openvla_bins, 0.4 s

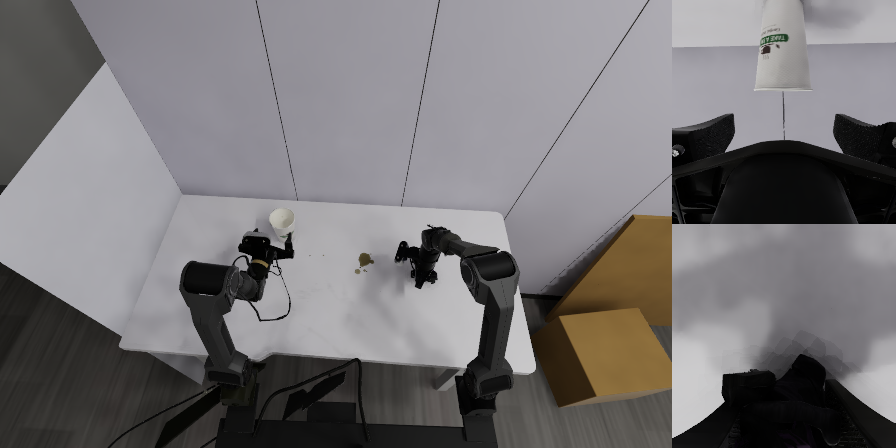R 274 164 1167, 1 56 83, 37 -77 52, 38. L -194 33 1102, 14 -63 76, -99 -11 10, 99. Camera 1077, -2 -57 -82

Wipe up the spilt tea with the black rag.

127 124 123 129 129 129 86 128 128 128 128 128 128 255
